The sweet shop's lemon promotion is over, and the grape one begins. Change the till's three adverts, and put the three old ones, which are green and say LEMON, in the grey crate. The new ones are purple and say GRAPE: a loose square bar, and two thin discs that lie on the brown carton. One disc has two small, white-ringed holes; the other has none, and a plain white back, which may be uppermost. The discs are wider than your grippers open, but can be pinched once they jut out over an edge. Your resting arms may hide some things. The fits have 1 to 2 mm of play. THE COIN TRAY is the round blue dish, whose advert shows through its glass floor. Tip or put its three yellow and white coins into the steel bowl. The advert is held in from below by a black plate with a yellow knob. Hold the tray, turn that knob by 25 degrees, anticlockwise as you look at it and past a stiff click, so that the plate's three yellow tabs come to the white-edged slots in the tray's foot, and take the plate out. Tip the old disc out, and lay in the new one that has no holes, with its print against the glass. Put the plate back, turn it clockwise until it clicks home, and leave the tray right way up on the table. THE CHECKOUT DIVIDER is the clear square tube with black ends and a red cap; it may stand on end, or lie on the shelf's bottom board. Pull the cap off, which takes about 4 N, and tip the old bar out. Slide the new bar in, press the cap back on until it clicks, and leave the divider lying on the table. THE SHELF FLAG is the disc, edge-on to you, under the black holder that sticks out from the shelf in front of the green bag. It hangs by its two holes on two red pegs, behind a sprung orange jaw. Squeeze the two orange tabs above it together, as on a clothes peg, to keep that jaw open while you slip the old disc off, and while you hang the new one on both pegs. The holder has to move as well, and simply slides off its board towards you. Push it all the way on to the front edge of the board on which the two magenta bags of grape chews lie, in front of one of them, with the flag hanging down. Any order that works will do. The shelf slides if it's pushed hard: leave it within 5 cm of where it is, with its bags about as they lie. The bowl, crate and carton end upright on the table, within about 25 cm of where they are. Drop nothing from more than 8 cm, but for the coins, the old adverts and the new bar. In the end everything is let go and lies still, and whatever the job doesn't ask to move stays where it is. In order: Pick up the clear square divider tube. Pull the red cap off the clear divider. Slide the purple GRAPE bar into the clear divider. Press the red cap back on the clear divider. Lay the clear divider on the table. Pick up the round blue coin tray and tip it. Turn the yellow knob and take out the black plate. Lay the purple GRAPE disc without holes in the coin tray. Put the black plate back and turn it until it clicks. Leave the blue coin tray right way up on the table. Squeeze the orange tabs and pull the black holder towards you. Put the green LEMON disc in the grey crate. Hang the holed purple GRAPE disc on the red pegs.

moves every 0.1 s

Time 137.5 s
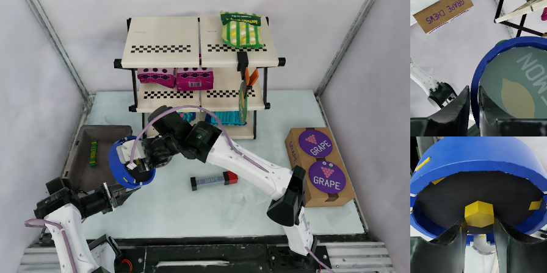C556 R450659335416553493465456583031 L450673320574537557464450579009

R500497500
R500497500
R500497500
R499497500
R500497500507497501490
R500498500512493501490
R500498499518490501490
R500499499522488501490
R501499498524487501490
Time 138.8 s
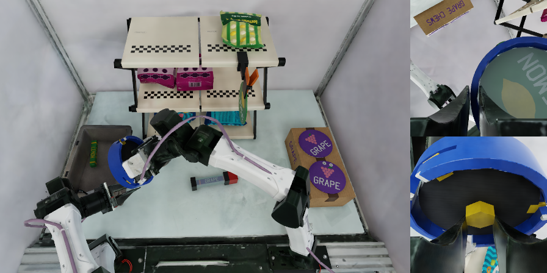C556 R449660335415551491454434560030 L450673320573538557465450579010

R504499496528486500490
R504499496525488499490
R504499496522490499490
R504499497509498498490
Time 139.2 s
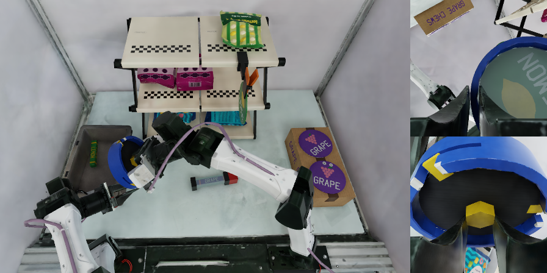C556 R449659335415551491450425543030 L450673320573538557465450579010

R504499497498504498490
R504499497497505498490
R504498497498505498490
R504498497499504498490
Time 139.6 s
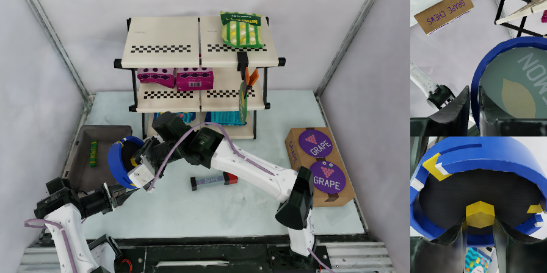C556 R449660335415551490450426545030 L450673320573538556464451579010

R504498498500503498490
R503498498501503498490
R503498498501503498490
R503498498501503498490
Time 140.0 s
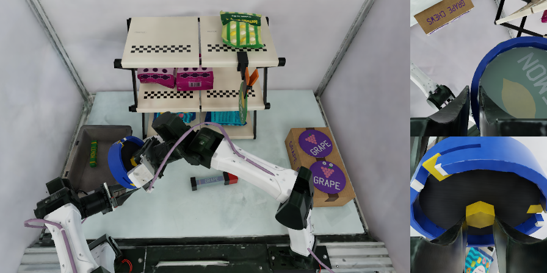C556 R449660335415552491451426546030 L450673320573538556464451579010

R503498498501502498490
R503498498
R503499498
R502499498
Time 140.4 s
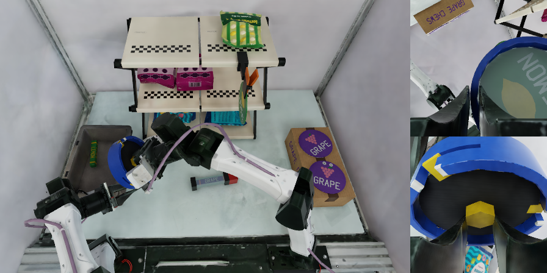C556 R449659335415552493450426546030 L450673320574537556464451579010

R502499498
R502500499
R502500499
R502500499
R502500499
R502500499
R502500499
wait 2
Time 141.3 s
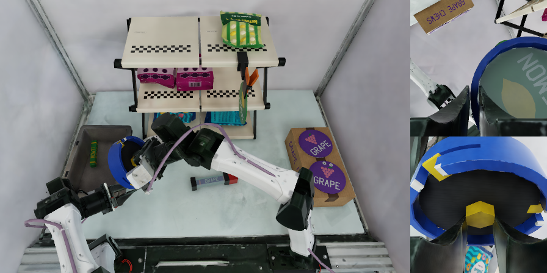C556 R450659335415553493450426546030 L450673320574537556465450579010

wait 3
R501500499502497500490
R501500499504495499490
R503499499504494499490
R504498499505494500490
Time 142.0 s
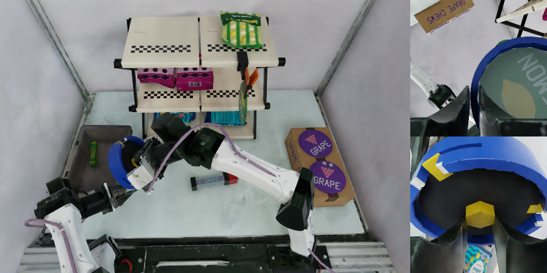C556 R450659335416554493449426544030 L450673320574537556465450579010

R505497500505495500490
R506497500504495500490
R507496500505494501490
R508495500506494501490
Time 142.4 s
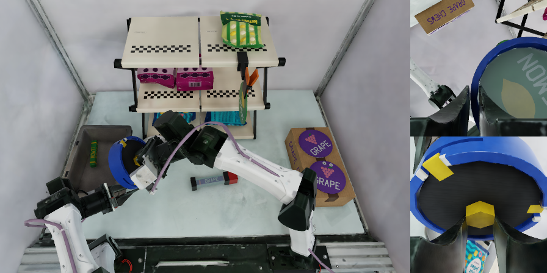C556 R452657335416554493448426542030 L450673320574537556465449579010

R509495500507493501490
R509496499507493501490
R506498500506493501490
R502501499505494501490
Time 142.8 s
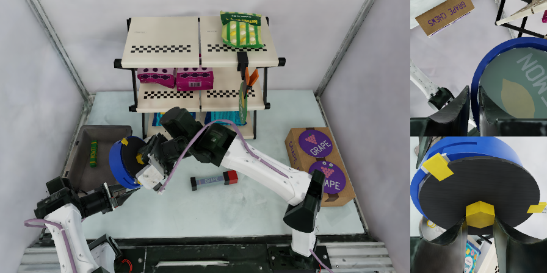C556 R455650333414551491449422536030 L450674320573539556465450580010

R500513504503497499490 L500498499
R497528511501500495490 L501496499
R496537513500501493490 L501495500503500498492
R496539514500502492490 L501495500504501499492
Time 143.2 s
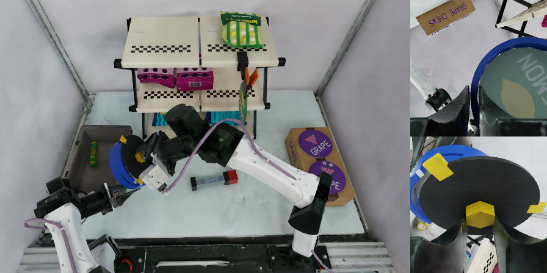C556 R456646331413548489452419532030 L450674320573540556464453581009

R497538514499502492490 L501495500504501499492
R497533513499502493490 L501495500504501499492
R497525512499503494490 L501495500503500499492
R499517508500502496490 L501495500
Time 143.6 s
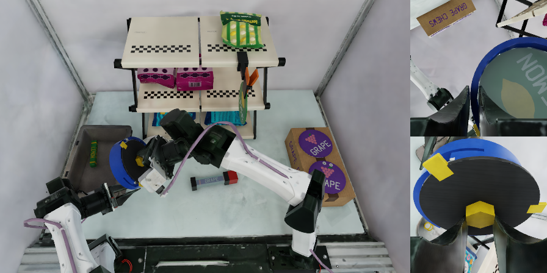C556 R454655333416553489447422532030 L450674320573540556465451580009

R501506506 L501496500
R503499503 L500497501
R502496502 L500498501
R502496500
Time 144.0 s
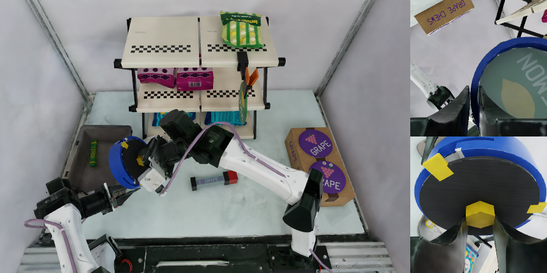C556 R454656334416554490446422533030 L450673320573538556464451579009

R501497499
R501496498
R501496498
R501497499
R501497498
R501497498
R501497499
R516497499499501500490
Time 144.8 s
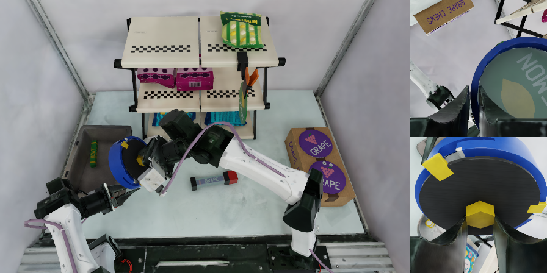C556 R454656334416554490446422533030 L450673320573538556464451579009

R531496500498502499490
R538495501498503499490
R538498495499502496490
R534510486500500492490
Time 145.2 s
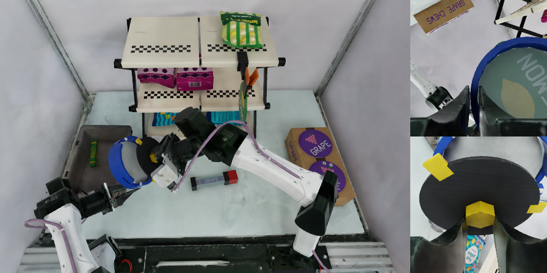C556 R465656337417556494446424536030 L450673320573538556464451579009

R532528479499499486490
R524531483499499486490
R525532483499500485490 L489505503499496502492
R527530480500500484490 L478509506498491504492
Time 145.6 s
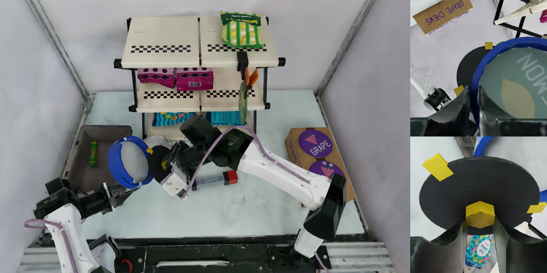C556 R472665334424565494438431537030 L448673321572538559462451578009

R534533477500500482490 L469513508497487505492
R528524480500500486490 L477512504497491506492
R529524481501500486490 L478514501496492508492
R531527481501501484490 L477515501496492509492
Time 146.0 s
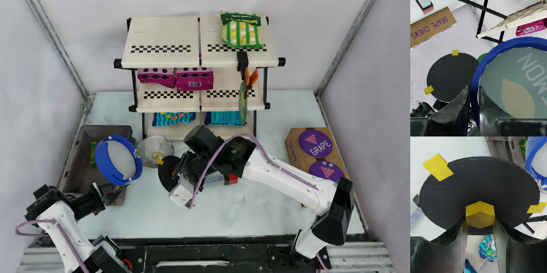C556 R480672330433574496430439537030 L440676324562540568452450572009

R536533478500501482490 L470517503494489509492
R530526481500500484490 L476515502495492507492
R531527484500500484490 L476516502495492508492
R532529486500501483490 L473517504495491509492
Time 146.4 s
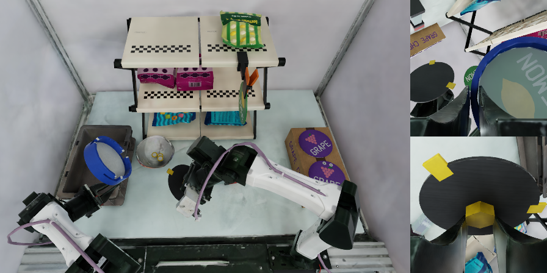C556 R488680326444583497423448537030 L431679325551544574445451568009

R538536483500501481490 L467519505494488510492
R531529485499500484490 L474517504494491508492
R531529487499500484490 L472518505493490507492
R531529490500500483490 L471519505493488507492
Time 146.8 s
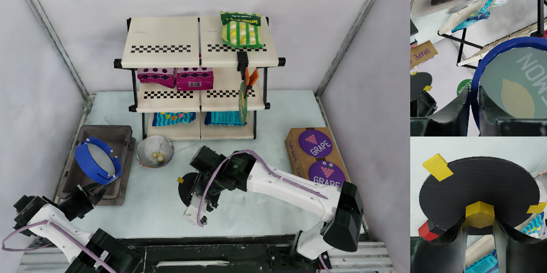C556 R496689324455589498417459538030 L423681327540548578441448562009

R536537489500500480490 L464521507492485507492
R530530489499500483490 L471519505493488505492
R530531491499499483490 L470520505493487505492
R530533493499499482490 L468521506493486506492
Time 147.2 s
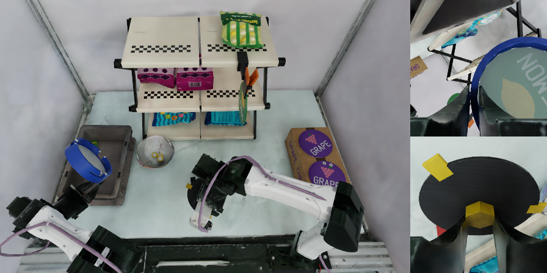C556 R503697323467594500413470539030 L415684329529552581436448556009

R534541492499499479490 L462523507492484507492
R529535493498499482490 L468520505493487506492
R528538494497499481490 L465519506493486507492
R528542495496498480490 L463520506493484507492
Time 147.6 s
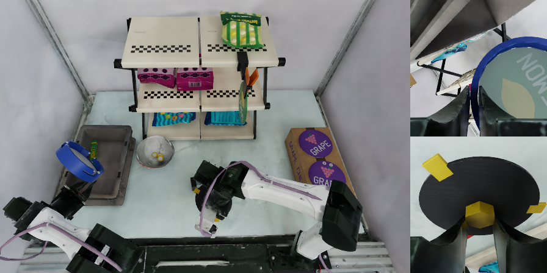C556 R510706323479598500410480539030 L407688330518556581431448551009

R533549495496498478490 L458522508493482508492
R528541495496498481490 L464518506494485508492
R523541497497499484490 L466515506491487512492
R518540498498499487490 L469512505489488515492
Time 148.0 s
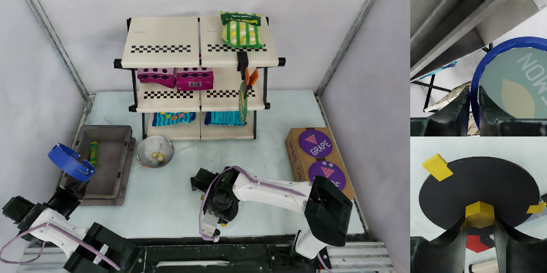C556 R515717322492600498408494538030 L400692332506560580427448545009

R516536498498499489490 L474510504489491515492
R514532497498499491490 L480505504486493518492
R510525498499499494490 L482501503484495522492
R508519499499499495490 L483496504481496526492
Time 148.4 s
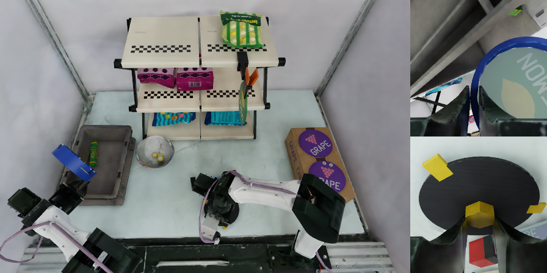C556 R517724322495600498408497538030 L400696333499570571432448551009

R510516498499499494490 L481490504480496529492
R510512497498499493490 L479488503479494530492
R511510496498499493490 L478489502479493530492
R512510495497499492490 L477489501479492530492
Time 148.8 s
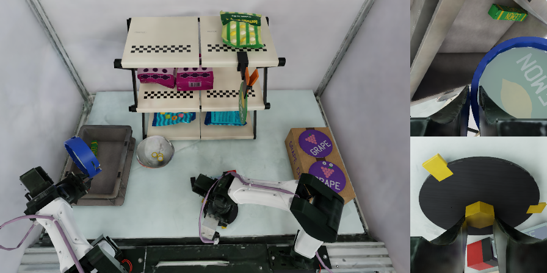C556 R516725322494600499408495538030 L401694335489580560445446563009

R512509495497499492490 L476487501479491530492
R512508495497499493490 L475486502480490530492
R510504496498500495490 L474485502483490529492
R507501496499500497490 L473485500486490526492
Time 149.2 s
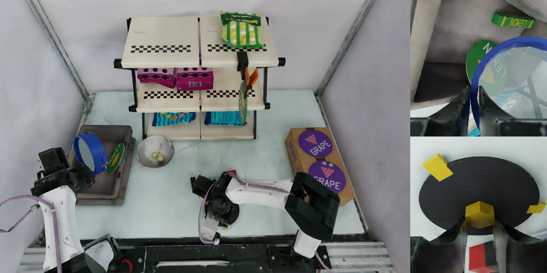C556 R518727322499600498407500537030 L403693338475587542459451577009

R506501496 L473484500488489525492
R504501497 L474482501489490524492
R503500498 L476480503490491525492
R503500497 L477480503493492523492
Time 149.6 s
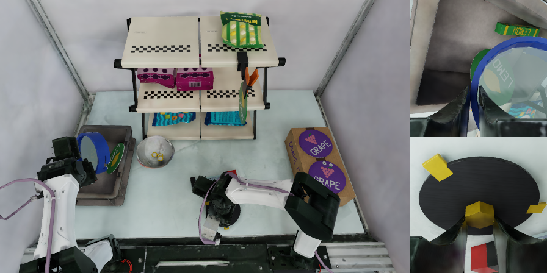C556 R518727322500600498407501537030 L403693338465588530464457583009

R502500498499500499520 L475482501497491520492
R502500498499500499520 L474483500500491516492
R502500499499500499519 L474483500501491515492
L476483502502492514492
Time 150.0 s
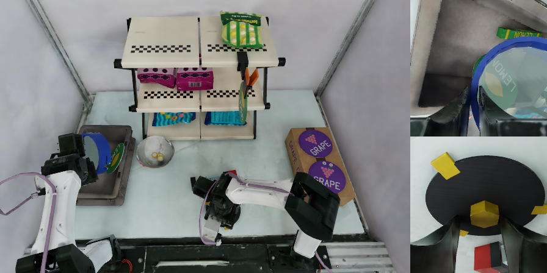C556 R520727321502600497407503537048 L403692338460588526465459584009

R497500501 L477482503503493513492
R496500501 L479484503503494512492
R496500502 L482488501502495511492
R497500502 L485492500501496509492
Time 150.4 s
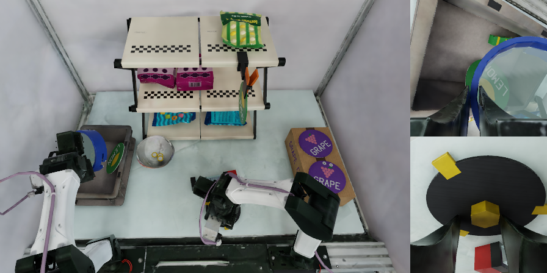C556 R520727321502600497407503537048 L400690339455585526465456583009

R497500502 L488495500501497507492
R496500501 L491495500501497505492
R497500501 L495496501501499503492
R497500501 L498498500
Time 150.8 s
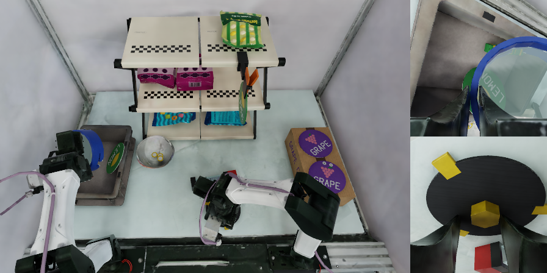C556 R520727321502600497407503537048 L397689338449583525465454582009

R498500501
R498500501
R498500501
R498500501
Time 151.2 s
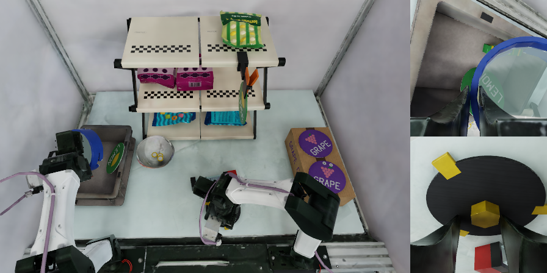C556 R520727321502600497407503537048 L397688339449582526465453581009

R498500501
R498500501
R498500501
R498500500
R498500501
R498485501 L502499500496504504492
R498469501 L504497501493508508492
R499463501 L503496501492510510492
R512457501500504500527 L502494500489512513492
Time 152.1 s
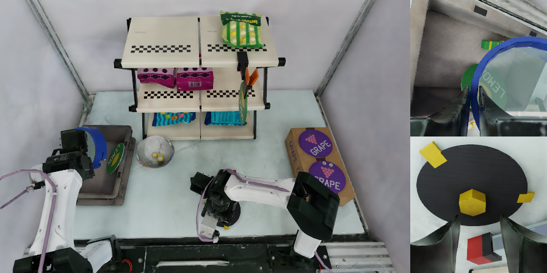C556 R517722323500600498407501537052 L399687340447580528474453585009

R525455501500507500527 L500495497486512516492
R528460501500507500519 L498496496487509514492
R534464505501510501500 L498497495487509514492
R540472506501513500500 L497497494487508514492
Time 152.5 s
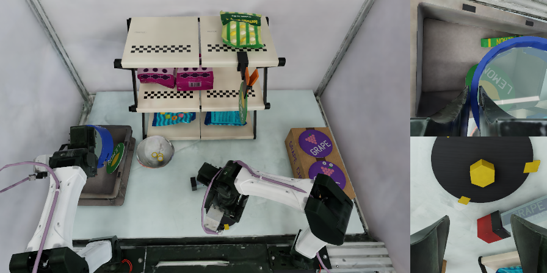C556 R522713326499600498410500544075 L401685341441576528490458590009

R548476509500515500500 L497496494486509515492
R539482504500512499500 L497497494489507512492
R541486501499512498500 L498496494489507512492
R543489500499512497500 L497496494488507512492
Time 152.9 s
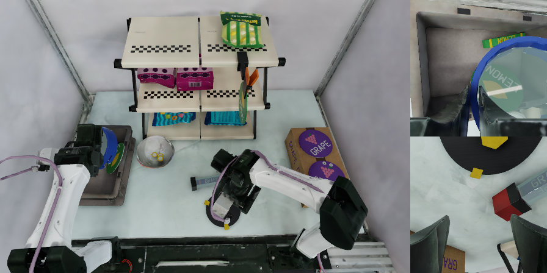C556 R532708331497600500417498556075 L402684341437572528502465594009

R551488502499514498500 L498494494487509514492
R544489501499512498500 L498496495489507512492
R542488501500511498500 L498496494489507513492
R542490501499510498500 L497496493488507514492
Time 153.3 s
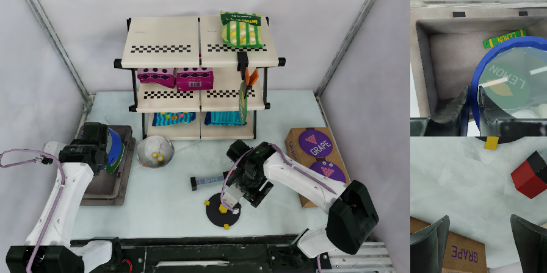C556 R543706336497600500426497567075 L403682341434569530513472595009

R548490504499512497500 L499494494487508515492
R541490501499510497500 L497495495489506513492
R539489501499510497500 L497495494488506513492
R538487504499510497500 L496494494488507514492
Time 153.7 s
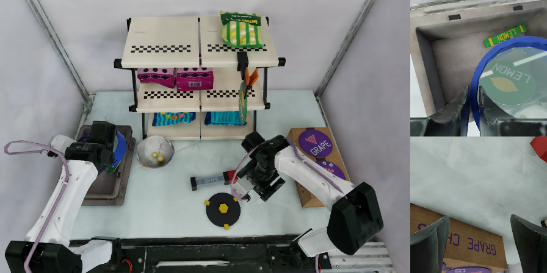C556 R554705340498600499435499576075 L405681342431565531524480595009

R544485510500513498500 L498493494487508516492
R536485509501510498500 L497494494489506514492
R533485510501510498500 L497494494488506514492
R534486510500510497500 L496493494488506515492
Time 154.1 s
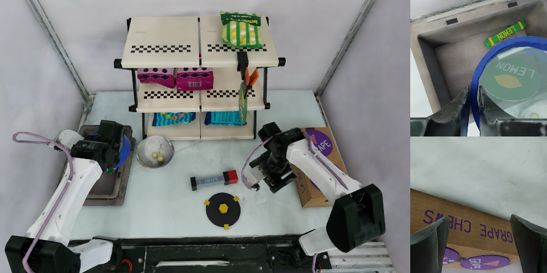C556 R564702345498600501445498584075 L407679342428561533534489593009

R540485514499513497500 L498492494487508517492
R534489510499511497500 L497494494489506514492
R532490509498510497500 L497494494488507515492
R532490510498511497500 L497493494488506516492
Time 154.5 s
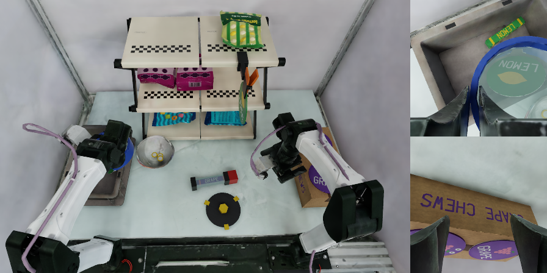C556 R574699351498600502457498590075 L409678342426557535543499590009

R538487515499514497500 L498491495487508518492
R532489510499512497500 L498493495489506515492
R532490509498511498500 L497492495489506516492
R532489509498512498500 L497492494488506517492
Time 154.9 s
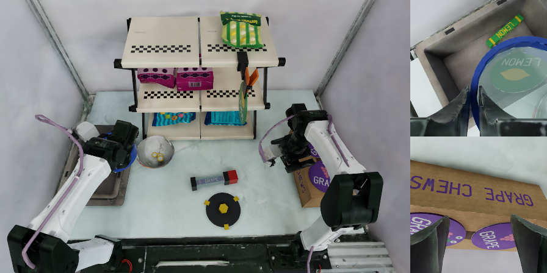C556 R583697358499600502469498595075 L411677343424553538550509586009

R538488514498515499500 L499491495487508519492
R532491508498512499500 L498492495489506516492
R531491506498512499500 L497492495489506517492
R530491506497513500500 L497490495488506518492
